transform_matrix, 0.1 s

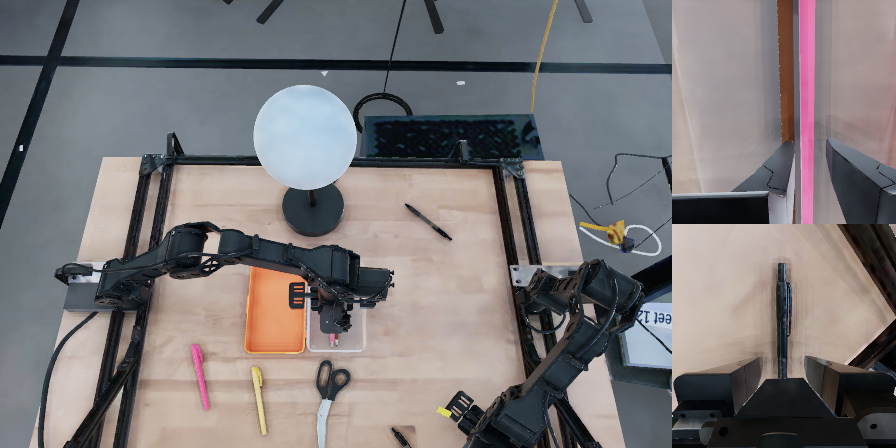R -287 -310 16, -15 -14 -98, -68 -70 21, 38. L -13 3 30, 1 0 -100, -1 100 0, 17. Camera -295 6 1051, 42 -1 -91, 1 -100 1
right matrix: 0.719 -0.679 -0.152 -0.287 -0.695 -0.705 -0.142 -0.310 -0.011 0.207 -0.978 0.016; gripper: 0.038
left matrix: -1.000 -0.011 0.012 -0.013 -0.011 1.000 0.002 0.003 -0.012 0.002 -1.000 0.030; gripper: 0.017

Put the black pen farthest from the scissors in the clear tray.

right matrix: 0.718 -0.680 -0.146 -0.287 -0.695 -0.705 -0.141 -0.311 -0.007 0.202 -0.979 0.012; gripper: 0.000
left matrix: -1.000 -0.011 0.012 -0.013 -0.011 1.000 0.005 0.003 -0.013 0.005 -1.000 0.033; gripper: 0.019
